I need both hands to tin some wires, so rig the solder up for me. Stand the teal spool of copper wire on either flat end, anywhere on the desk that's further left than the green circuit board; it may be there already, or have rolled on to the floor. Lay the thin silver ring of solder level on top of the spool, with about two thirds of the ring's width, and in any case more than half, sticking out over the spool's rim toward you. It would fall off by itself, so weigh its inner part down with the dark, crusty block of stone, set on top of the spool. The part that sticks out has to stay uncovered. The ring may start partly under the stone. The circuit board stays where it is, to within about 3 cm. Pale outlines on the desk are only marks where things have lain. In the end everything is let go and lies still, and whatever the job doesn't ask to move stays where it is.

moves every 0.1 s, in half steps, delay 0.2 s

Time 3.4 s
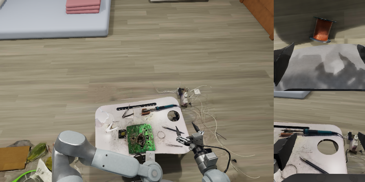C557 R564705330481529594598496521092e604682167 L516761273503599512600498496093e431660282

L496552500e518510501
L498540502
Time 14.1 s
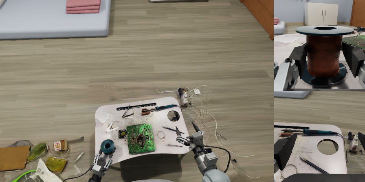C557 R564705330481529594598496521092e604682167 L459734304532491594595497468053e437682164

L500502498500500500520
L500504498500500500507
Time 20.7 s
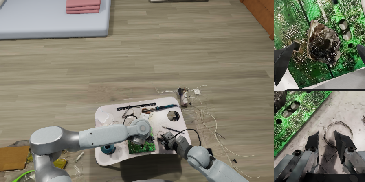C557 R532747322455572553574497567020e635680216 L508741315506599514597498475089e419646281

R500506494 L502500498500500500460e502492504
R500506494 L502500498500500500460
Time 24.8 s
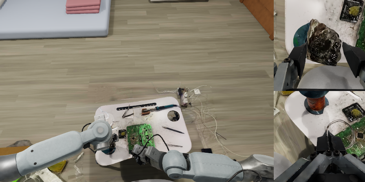C557 R486726293438572531543497590002e627671262 L462720305498599516596497528053e389622251

R459502479500490500499 L476510492500492500490
R457504485500494500499e459494541 L490506495
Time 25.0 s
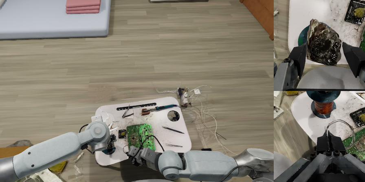C557 R480726290437572528538497592002e623671267 L459721304497599516595497532053e388622249

R441504482502492500499e442494554
R439502480502490500499
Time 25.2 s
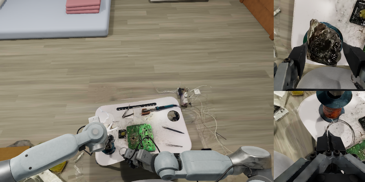C557 R475726288436572526535497593002e619672271 L457722304497599516594497534053e387622247

R449506491
R454506501500498498499e449492539
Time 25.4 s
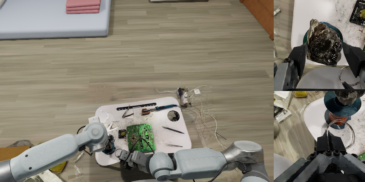C557 R471726286435572525533497594002e615671275 L457722304497599516594497534053e387623247

R458504499e453480545
R474502506
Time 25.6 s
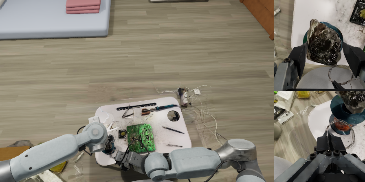C557 R466726284435572524531497595002e610672277 L457722304497599516594497534053e387623247

R480506503 Le502490506
R480504505e474476530 Le502490506
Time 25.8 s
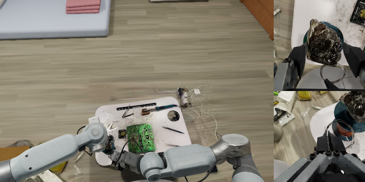C557 R461727284435573523530497595002e604670282 L457722303497599516594497534053e387622247

R480502503e471466538 L502496502
R483502507 L504498502
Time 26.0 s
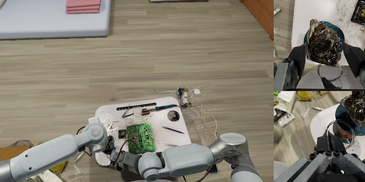C557 R459727284435573523530498595002e602669284 L457722303497599516594498534053e387622247

R484504503 L504498502
R484504503e476470528
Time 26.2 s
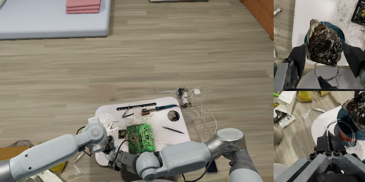C557 R457727284435573523530497595002e600666287 L457722303497599516594498534053e387621247

R484502503e474460534
R489502507
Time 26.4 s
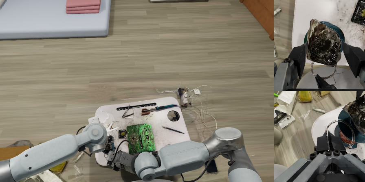C557 R456727284435573523530497595002e598666288 L457722303497599516594498534053e387621247

R496502504
Re495488508
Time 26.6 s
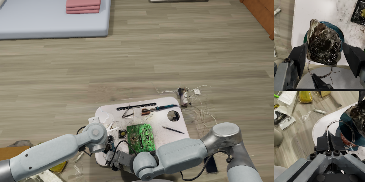C557 R454727284435573523530497595002e595662292 L457722303497599516594498534053e387621247

Re497488508
hold
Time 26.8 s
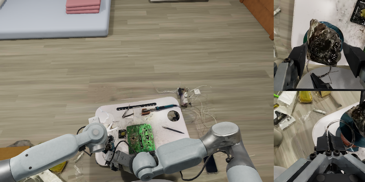C557 R454728284435573523530497595002e595661292 L457722303497599516594497534053e387621247

hold
hold
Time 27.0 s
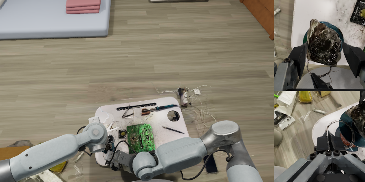C557 R454728285435573523530497595002e594660293 L457722303497599516594497534053e387621247

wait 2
R498508502 L500508494
R498514502 L501514490500502500490
R500516500e491484511 L501518486
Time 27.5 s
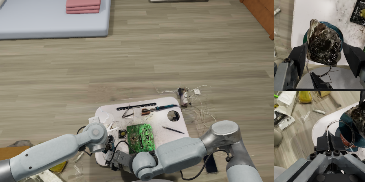C557 R454728285435573523531497595002e594660293 L457722303497599516594497534053e387621247

R500512498e491476515 L501512488
R500504500 L501512492
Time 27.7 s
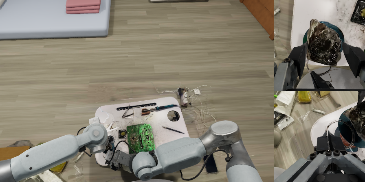C557 R454729285435573523531497595002e594659294 L457723303497599516594497534053e387622247

L500514494
L498512494
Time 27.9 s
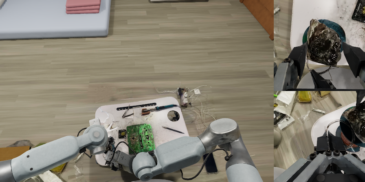C557 R453730285435573523531497595002e593657295 L457724302497599516594497533053e387622247

Re495484510 L500512496
Re493480512 L500514498
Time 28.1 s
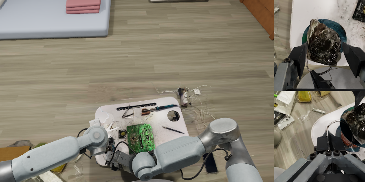C557 R453730285435573523531497595002e592657295 L458725302497599516594497533053e387622247

L498512498
L498506498
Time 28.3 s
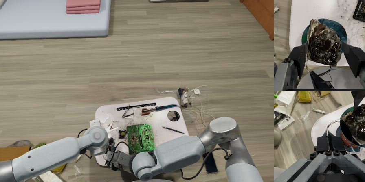C557 R453730285435573523531497595002e592656296 L458726302497599516594497533053e387622247

L498506498
L498506498
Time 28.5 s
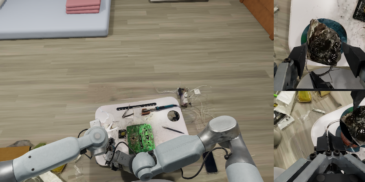C557 R453730285435573523531497595002e591655296 L458727302497599516594497533053e387623247

L498506498
L498506496
L496506496
L496504498
L498504496
L498504496
L496504498
L496504498
L498504496
L498504496498500502525
L496504496498500502525
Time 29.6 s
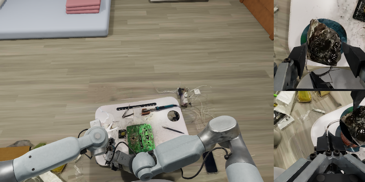C557 R453730285435573523531497595002e591655296 L458727302497599516594497533053e387623248

L498504498498500500521
L498502498500500500508
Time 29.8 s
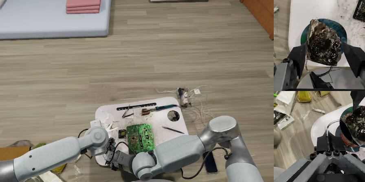C557 R453730285435573523531497595002e591655296 L458727302497599516594498533061e387623248

hold
hold
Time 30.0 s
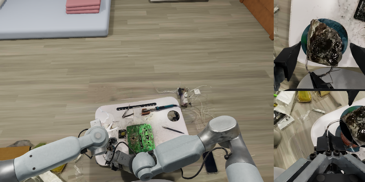C557 R453730285435573523531497595002e591655296 L458727302497599516594498533075e387623248

L500500496
L500500496
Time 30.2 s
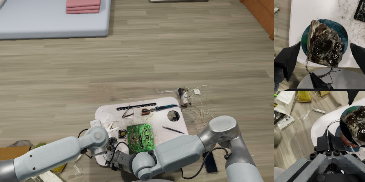C557 R453730285435573523531497595002e591655296 L458727302497599516594498533076e387623248

R500500500500498500517 L498476498
R500500500500498500517 L498452498
R502502502502500500513 L489436517506506500517
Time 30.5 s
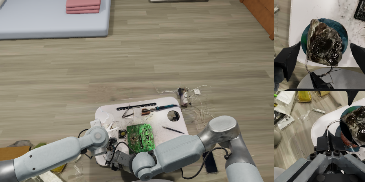C557 R453730285435573523530497595003e591655297 L457727301497599515594498533076e387623248

R502502504502500500505 L478436529508512501517
L478452525508508501513
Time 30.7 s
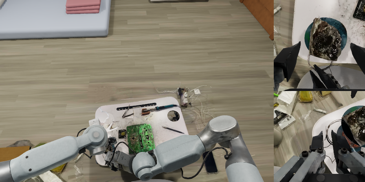C557 R453730284435573522530497595015e591654297 L457722301497599516595498533077e386621246

R506484502 L478460525508506503505
R514468501 L476464522508510503500
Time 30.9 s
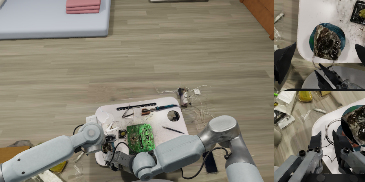C557 R453730284435573523530497595017e592654297 L454716304497598518596498529090e385619243

R522460497500502500540e522470507 L485474519506506500500
R526464496500502502540e522468507 L495490508
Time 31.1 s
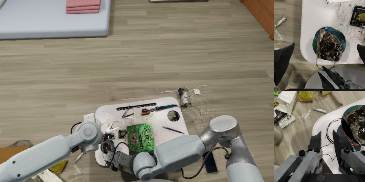C557 R454729284435573522529497596018e592653297 L452713306497598521597498526092e384619240

R524472496502500502540 L502498502
R522480495502500500540 L502498502
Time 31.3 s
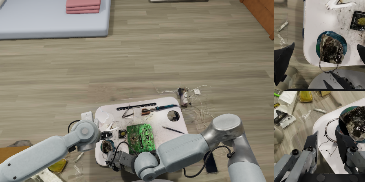C557 R456725283435573522530497595037e594651297 L451711307497597522597498525092e384618238

R514488497500500500534 L500496502
R512490501500500500522 L500496502
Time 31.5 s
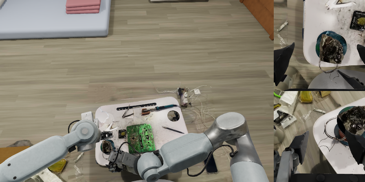C557 R459723283435572523530497595063e596649298 L451711307497597522597498525092e384618238

R512488503500500500509e504476506 L500498502
R510486501e503474508 L502498502
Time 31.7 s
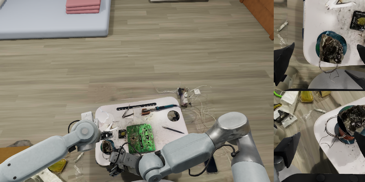C557 R460722282435572523530497595086e597648298 L451711307497597522597498525092e384618238

R510488501 L502498502
R512490499 L500498502
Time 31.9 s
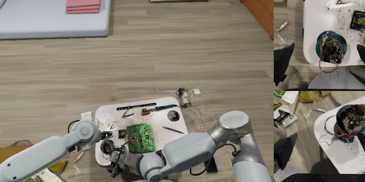C557 R461721282435572522530497595091e598646298 L451711307497597522597497525092e384618238

R512490499 L500498502
R508492501 L502498502e502488504
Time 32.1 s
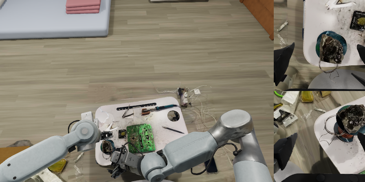C557 R462720282435572522529497596091e599644299 L451711307497597522597497525092e384618238

R504496502e498490504 L502498502e502488504
R502498506e496490504 L502496502
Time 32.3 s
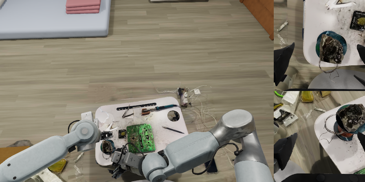C557 R463719281435572522530498596091e600644299 L451711307497597522597497525092e384618238

R502500504 L502498502
R500500502
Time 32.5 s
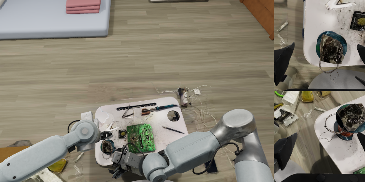C557 R463719281435573522530498595091e600643299 L451711307497597522597497525092e384617238

hold
R498498504
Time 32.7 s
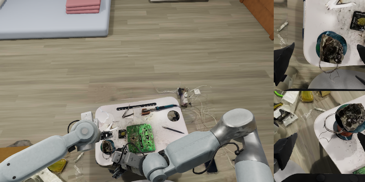C557 R463719281435573522530497595091e600642299 L451711307497597522597497525092e384617238

R498498504
hold
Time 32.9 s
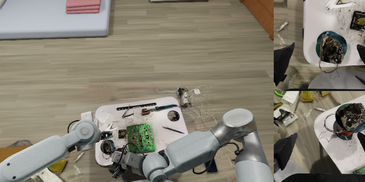C557 R463719281435573522530497595091e600642299 L451711307497597522597497525092e384617238

hold
hold
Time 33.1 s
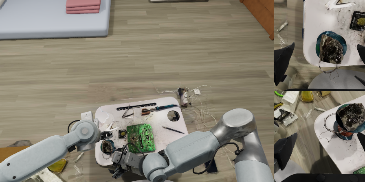C557 R463719281435573522530497595091e600642299 L451711307497597522597497525092e384617238

hold
hold
